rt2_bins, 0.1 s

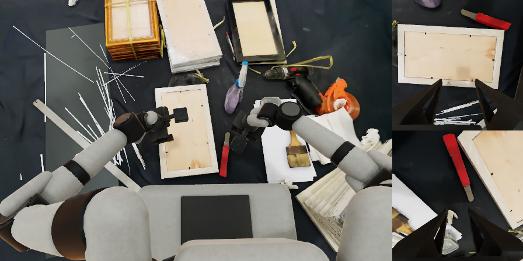R 376 -115 89, -8 10 -99, 54 84 4, 42. L 389 145 115, 8 -39 -92, -99 -17 -1, 69. Camera 91 78 942, 34 -3 -94, -2 -100 3

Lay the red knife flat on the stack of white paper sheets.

0 122 138 123 125 126 147 137 128 128 128 128 128 128 60
